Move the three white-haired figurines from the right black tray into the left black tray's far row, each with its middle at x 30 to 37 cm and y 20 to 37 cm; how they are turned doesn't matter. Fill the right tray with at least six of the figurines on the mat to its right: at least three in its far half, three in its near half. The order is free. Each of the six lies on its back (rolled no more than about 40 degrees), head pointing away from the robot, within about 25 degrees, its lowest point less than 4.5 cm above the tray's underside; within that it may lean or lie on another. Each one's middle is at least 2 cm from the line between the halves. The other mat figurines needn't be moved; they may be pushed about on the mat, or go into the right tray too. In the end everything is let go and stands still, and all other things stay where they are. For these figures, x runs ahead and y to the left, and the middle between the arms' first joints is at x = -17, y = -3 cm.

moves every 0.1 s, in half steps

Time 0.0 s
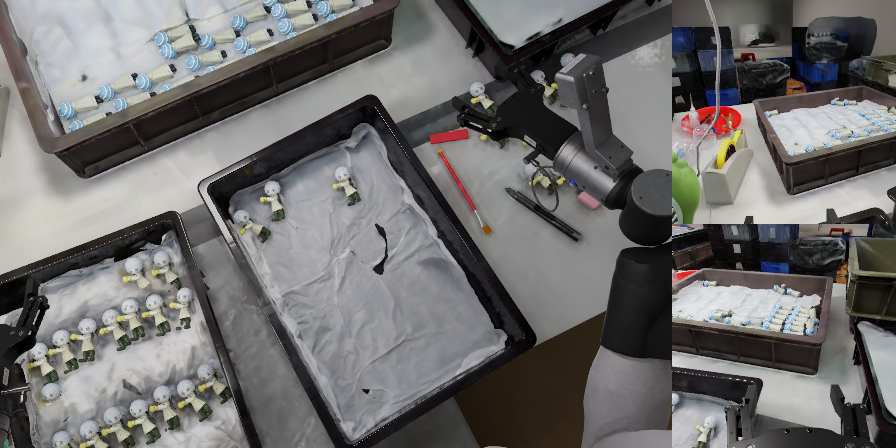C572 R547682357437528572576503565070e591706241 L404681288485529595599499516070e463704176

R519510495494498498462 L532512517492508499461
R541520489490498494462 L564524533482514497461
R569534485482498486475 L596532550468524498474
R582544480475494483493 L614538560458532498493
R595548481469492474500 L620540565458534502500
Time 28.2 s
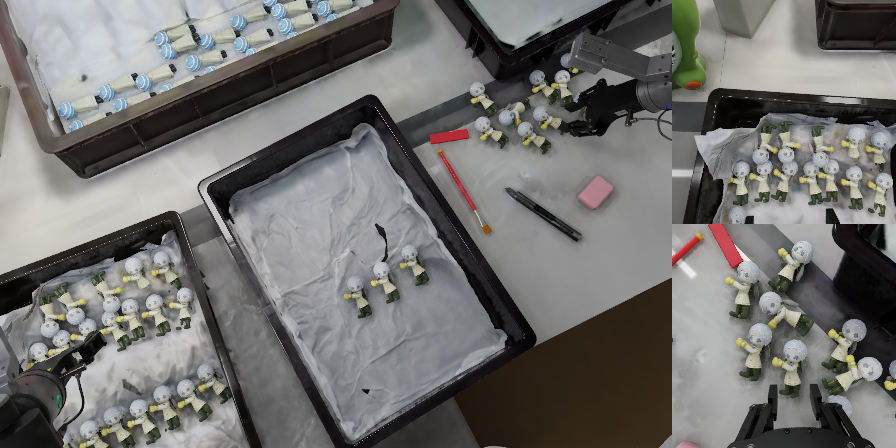C572 R595734371457589516533499594030e632650283 L414709272480590539588499548069e408637171

R482536506
R488526504
R497514503500500500469
R500508500498500499469
R502502501498500499483
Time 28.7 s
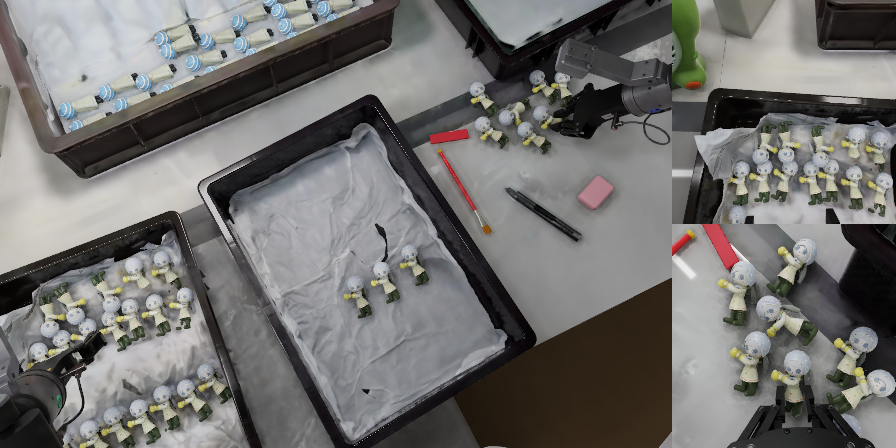C572 R593738372457589516533499594017e629653285 L414709272480590539588499548069e408637171

R501502498500500500484
R501502498501500498484
R501502498501500498484
hold
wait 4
R503474499
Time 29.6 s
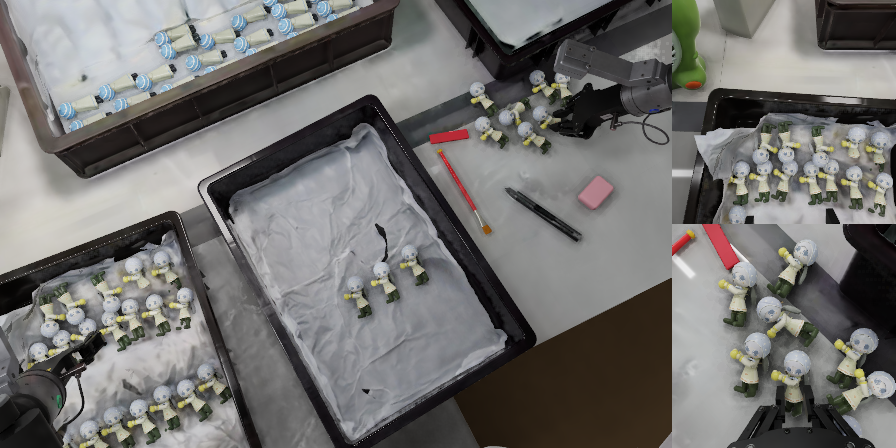C572 R593738371457589516533499594017e630652284 L414709272480590539588499548069e408637171

R503444499
R487400499500506504490
R474374496499510508490
R443390476501512509490
R415416459502516510490
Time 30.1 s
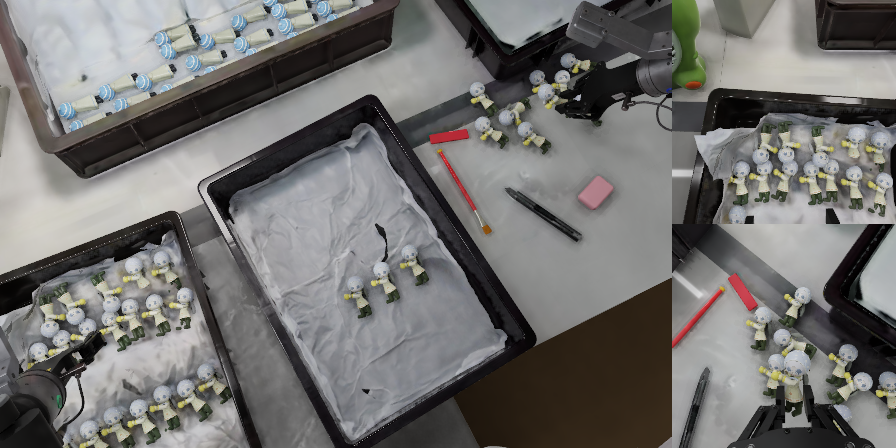C572 R586715367455587519543503590017e636643279 L414709272480590539588499548069e408637171

R396458438498516510490
R390484431498518510490
R383498426496518509490
R383500426496520509490
R381498427497520507490
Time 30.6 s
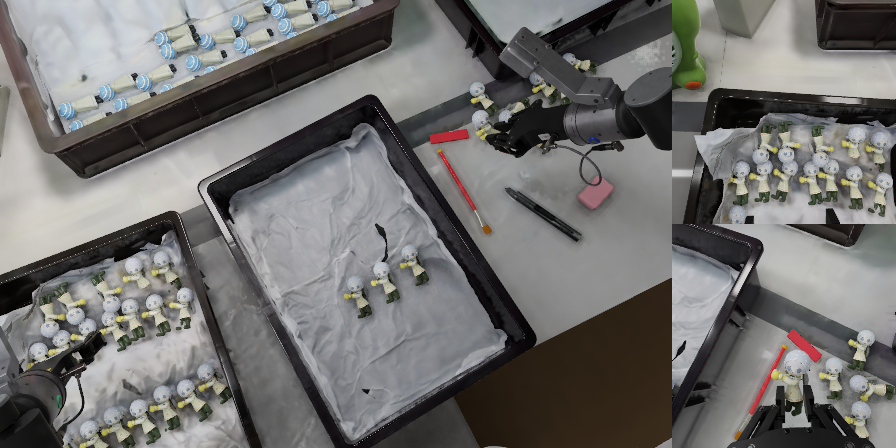C572 R557712351452583527561509579017e639638274 L414709272480590539588499548069e408637171

R379498426495520507490
R372496428497516507490
R371496430498516506490
R368494432497514503490e443606548
R363490433497512503490e420626552
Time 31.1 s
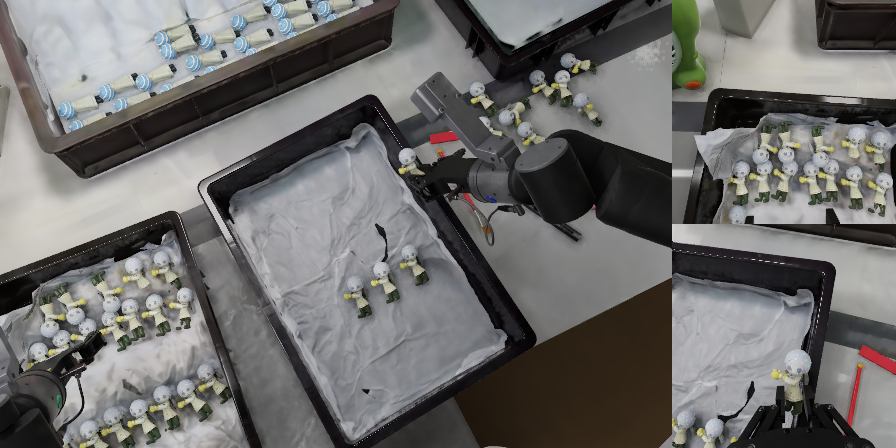C572 R528712335458584534575511565017e630653282 L414709272480590539588499548069e408637171

R361496428493512506490
R361494428492510503490
R374510437495508502490
R391528444495506502490
R435564458495504502490
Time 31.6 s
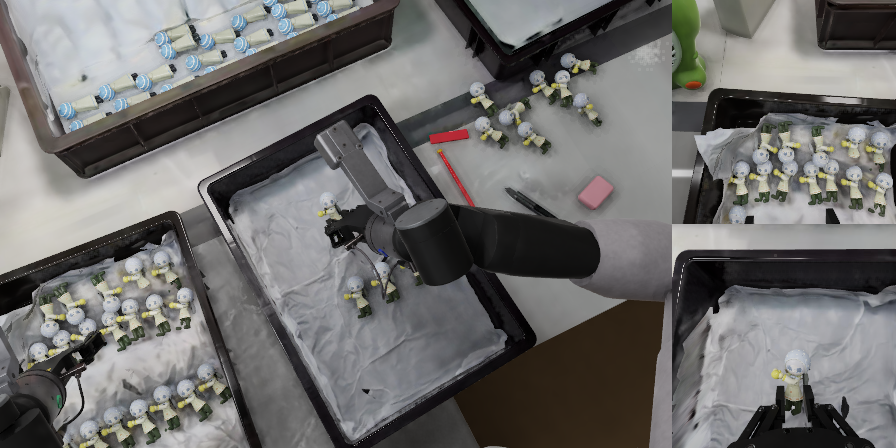C572 R500718321461585535582514556017e605675291 L414709272480590539588499548069e408637171

R468586474496504500490e479524493
R495586481494504498490e499510493
R500562489
R502540494
R502530496
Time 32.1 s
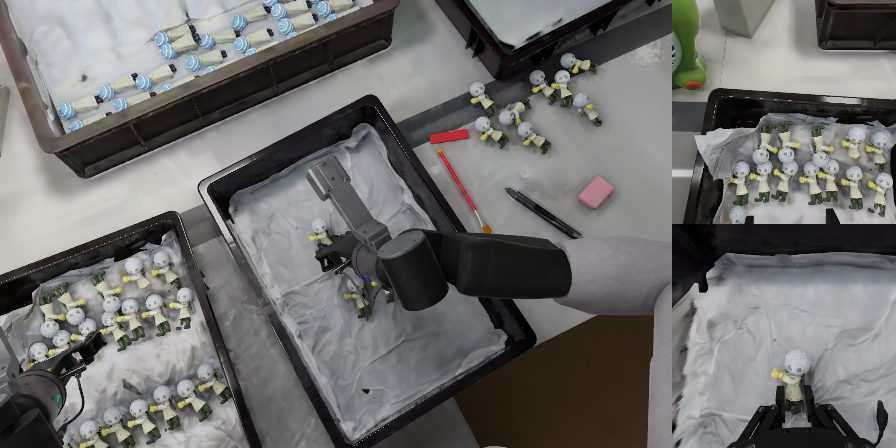C572 R499734317462586534583515554017e603679289 L414709272480590539588499548069e408637171

R500512500
hold
hold
hold
R497500501500500500515
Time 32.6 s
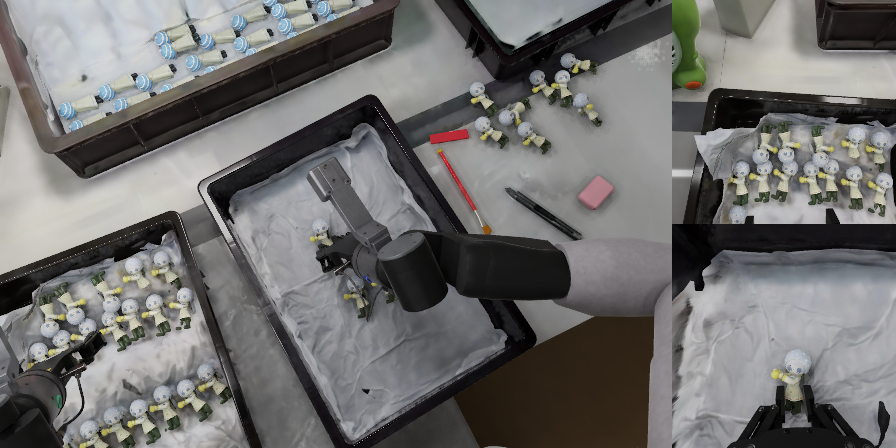C572 R499735317462586534583515554017e604679289 L414709272480590539588499548069e408637171

R497500501500500500515
R507478494500500500512
R514456486
R512420503501496503500
R505396519503494503500
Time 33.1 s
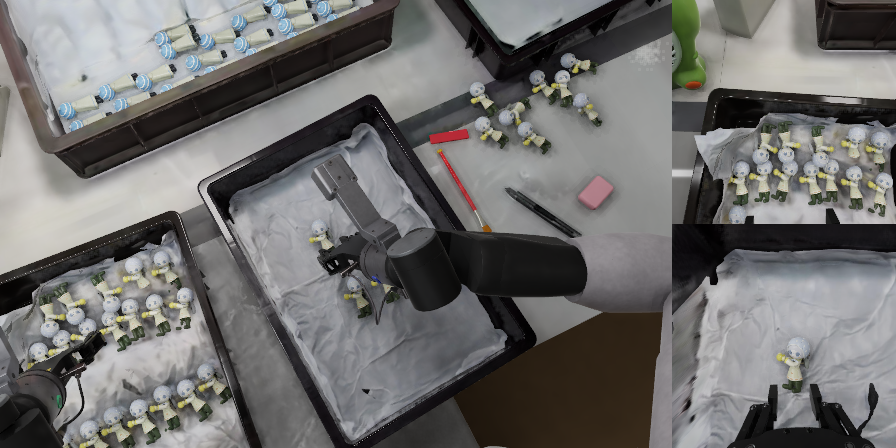C572 R501726315462587531582516556030e607675290 L414709272480590539588499548069e408637171

R527402546507492505500
R551422554507490505500e565422510
R593456564506490500500e596412481
R614478569506486500500
R630494569505486498500
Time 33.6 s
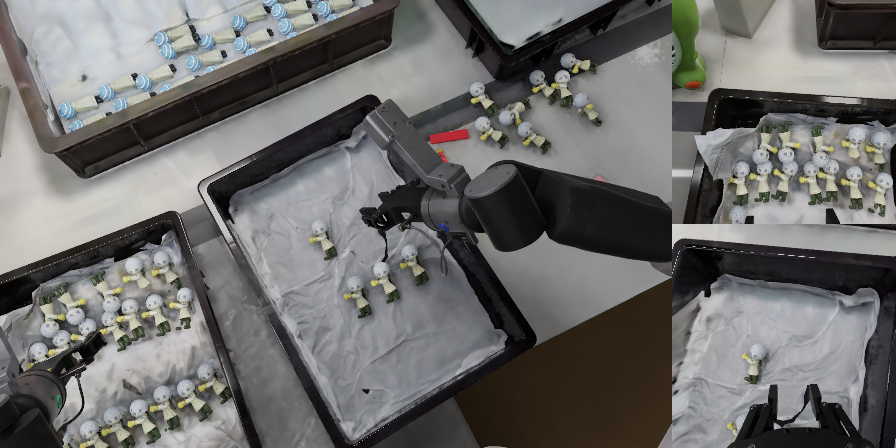C572 R518712327454584527572518567030e625657287 L414709272480590539588499548069e408637171

R635502566504488495500
R634502564502488494500
R632500563503486493500
R632500563506486492500
R633500561506486490500
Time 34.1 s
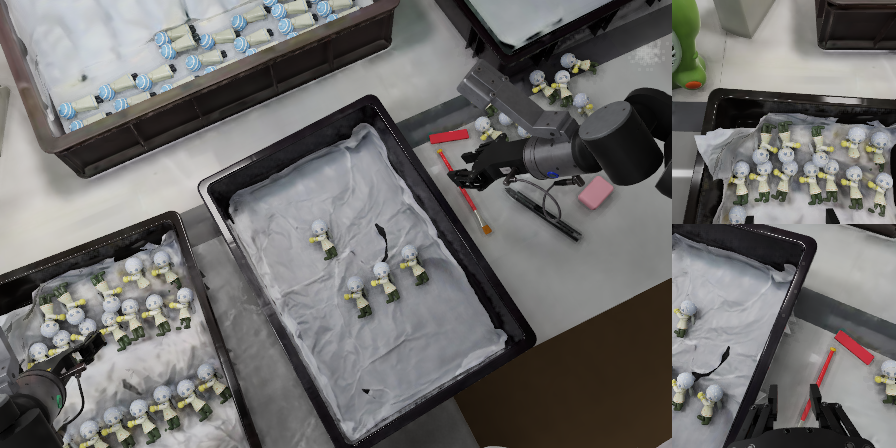C572 R550713341453585522560512579030e639639274 L414709272480590539588499548069e408637171

R632500559505486487500
R628498557505488487500
R626502556505490489500
R626506556505490489500
R610530552505492489500
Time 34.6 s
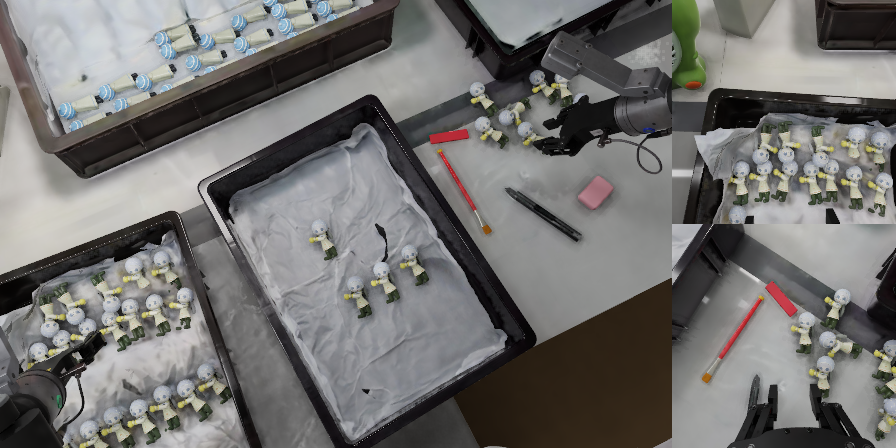C572 R582714355459589520549503587030e641634271 L414709272480590539588499548069e408637171

R593552547506494492500
R550564525502496496500
R520562510499498497500
R500536504
R498510504
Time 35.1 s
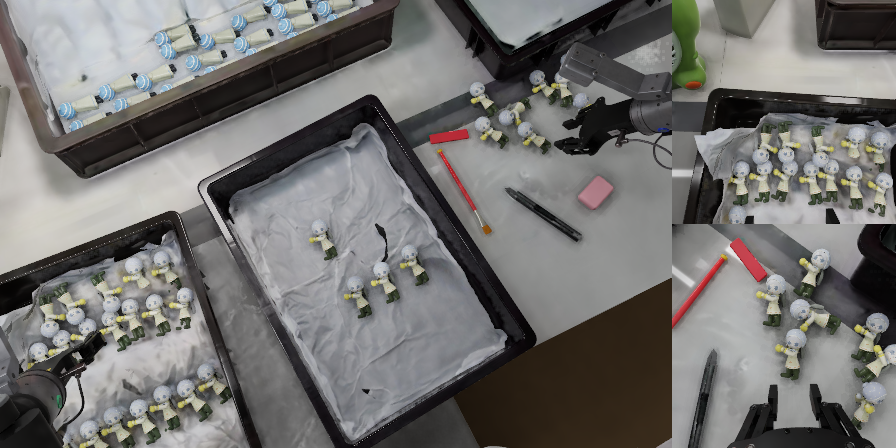C572 R591726360462590520547500588030e639639274 L414709272480590539588499548069e408637171

R498498504
R498498504
R498498504
R498498504
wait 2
R491520507502502501500
R480544511501504503500
R476554505
R479550504
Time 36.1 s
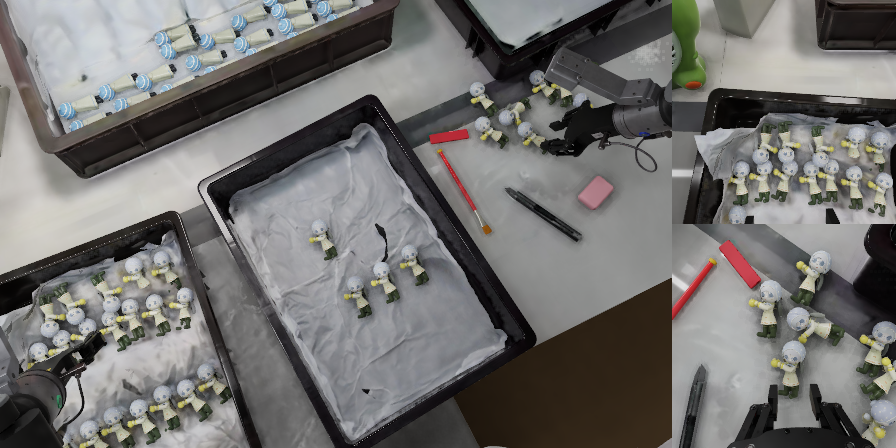C572 R588734363461590522548500588030e637643276 L414709272480590539588499548069e408637171

R485538505
R488530504
R495516502500502500470
R498506499500502500470
R502502496498500499483
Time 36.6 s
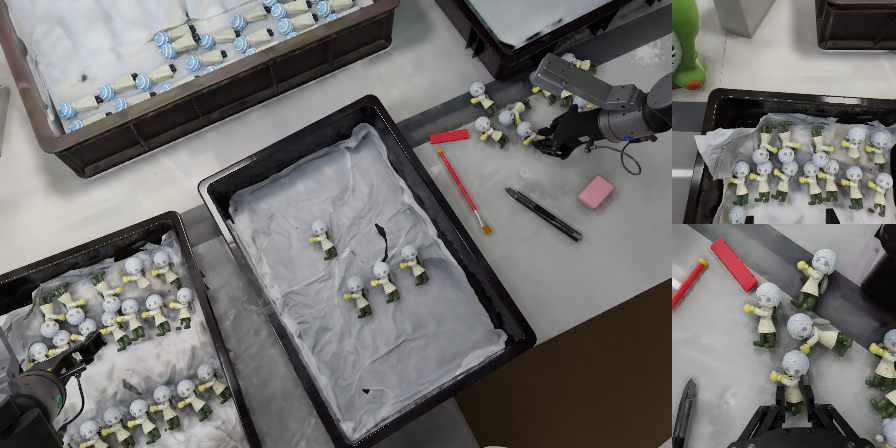C572 R586738364461590522549500587017e636647278 L414709272480590539588499548069e408637171

R502502496498500499484
R502502496498500499484
R501502498500500500484
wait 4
R501472498
R501440498
R489394500500506504490
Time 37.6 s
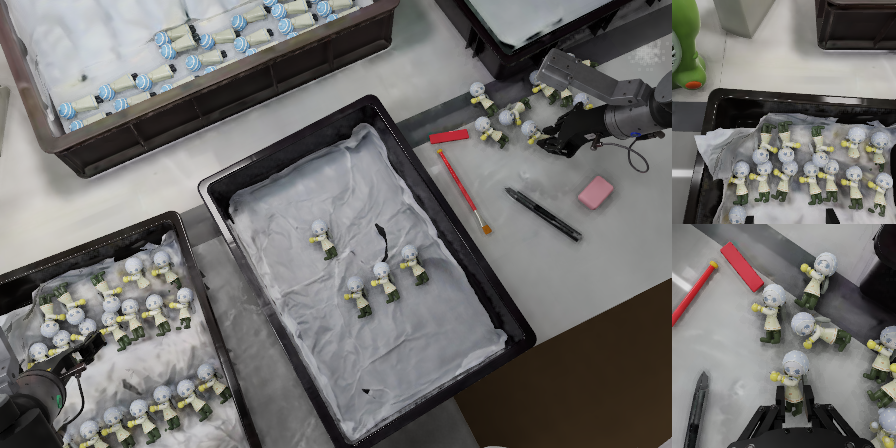C572 R586731362462590520550502587017e637644277 L414709272480590539588499548069e408637171

R476366496503512508490
R443390481504514510490
R416424463504516510490
R389464443502518512490
R380484440502520512490
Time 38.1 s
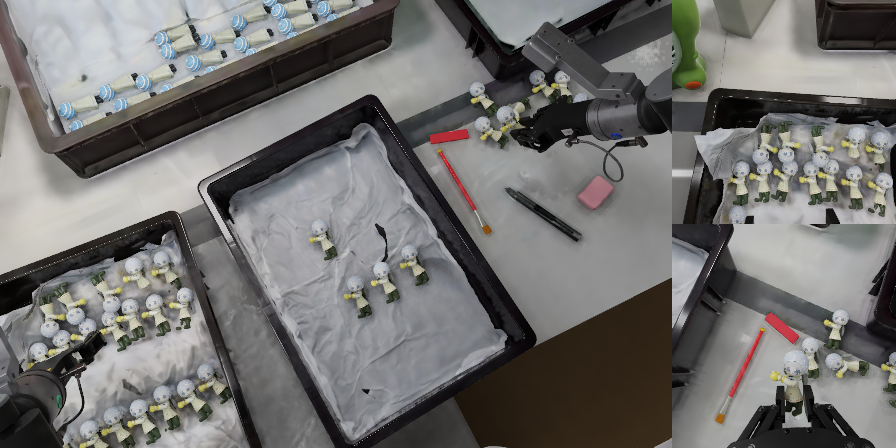C572 R566712354457585529565506576017e640635272 L414709272480590539588499548069e408637171

R375498431499520508490
R370496433499520508490
R363494433497516507490
R361494434498516506490
R357490437497514503490
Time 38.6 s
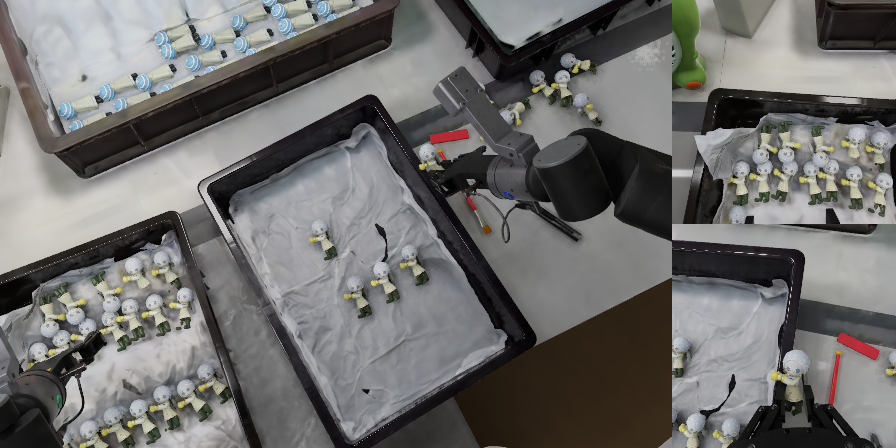C572 R536713337462585536579510560017e633648280 L414709272480590539588499548069e408637171

R354490435495512502490e398636564
R366504442495508502490e388624551
R375524440491506505490
R425562461493506501490
R459590472496506500490
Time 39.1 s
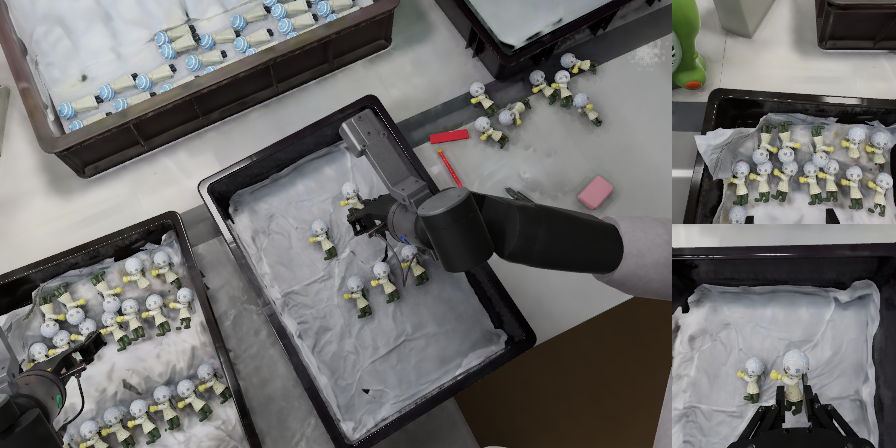C572 R510721326466587536584512552017e612672290 L414709272480590539588499548069e408637171

R492592484494504498490
R497572486e498508495
R503546499e502498501
R504532502
R502512505
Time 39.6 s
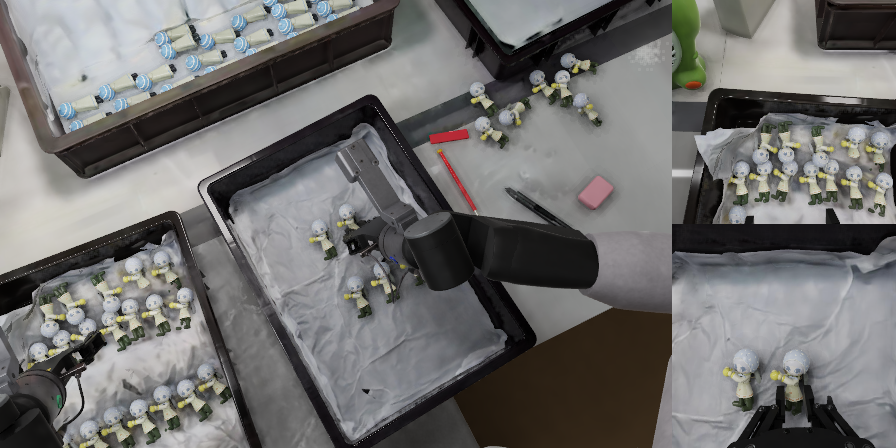C572 R509735323466588534585512552017e611675288 L414709272480590539588499548069e408637171

R501504503
hold
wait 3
R499498502500502500515
R499498502500502500515
R507476494500500500512
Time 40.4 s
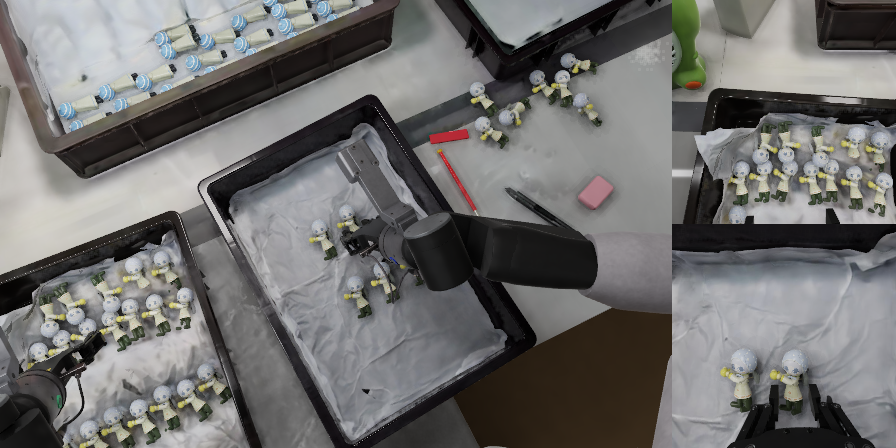C572 R510735323467588534585512551029e611674288 L414709272480590539588499548069e408637171

R515452485
R513412501504498500500
R508386518506494500500
R527402550510492502500e533436516
R553432572510492502500e554428501
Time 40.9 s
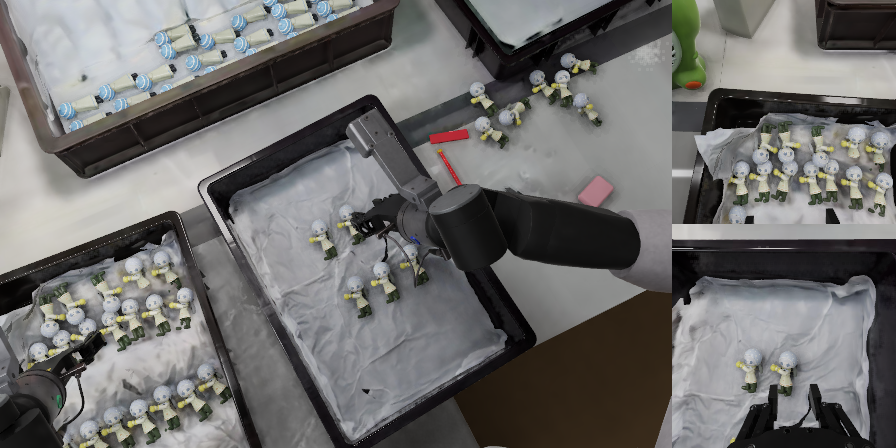C572 R514715326464587534582512556030e617665290 L414709272480590539588499548069e408637171

R585468587508490497500
R602488598508490497500
R616500602507494494500
R618502596505496493500
R614500595501496492500
